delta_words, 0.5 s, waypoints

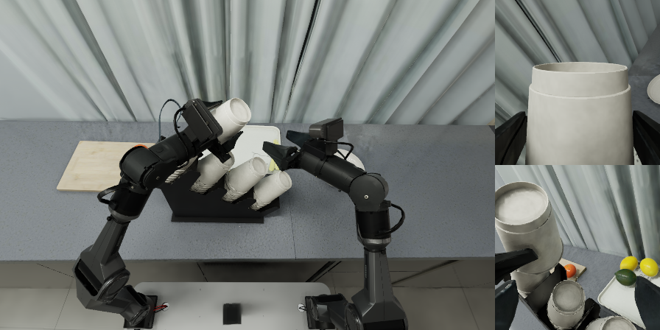R 86 456 376, -71 20 68, 70 34 63, 83. L -34 430 414, 62 20 76, 59 53 -62, 73. Camera 883, 2 83 56, 100 -3 0

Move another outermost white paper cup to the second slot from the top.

R left 30 up 51 away 13 tipaway 5 cw 2 tipleft 3 open 1 L right 42 down 10 away 2 tipaway 1 cw 13 close 5
